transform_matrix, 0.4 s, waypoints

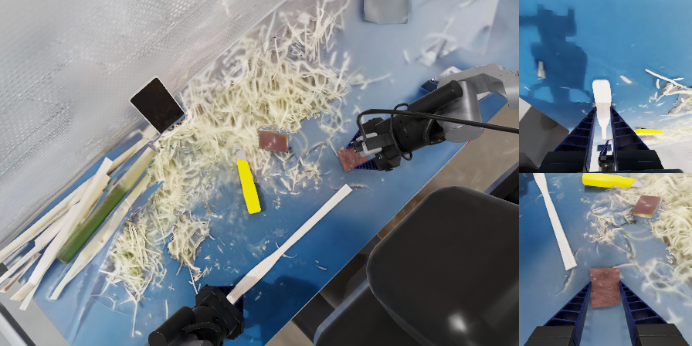R 231 -210 13, 26 55 -79, 91 -42 0, 51. L 192 220 13, 0 -38 -93, 100 0 0, 26. Camera 231 95 979, 13 -11 -98, -69 -72 -1
right matrix: 0.333 0.907 0.258 0.231 0.717 -0.421 0.555 -0.210 0.612 0.000 -0.791 0.013; gripper: 0.051
left matrix: 0.002 1.000 0.002 0.192 0.926 -0.001 -0.379 0.220 -0.379 0.003 -0.926 0.013; gripper: 0.026

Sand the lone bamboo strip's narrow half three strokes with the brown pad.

right matrix: 0.331 0.908 0.258 0.231 0.717 -0.420 0.557 -0.209 0.613 0.000 -0.790 0.013; gripper: 0.016
left matrix: 0.003 1.000 0.001 0.192 0.926 -0.002 -0.378 0.220 -0.378 0.002 -0.926 0.013; gripper: 0.000
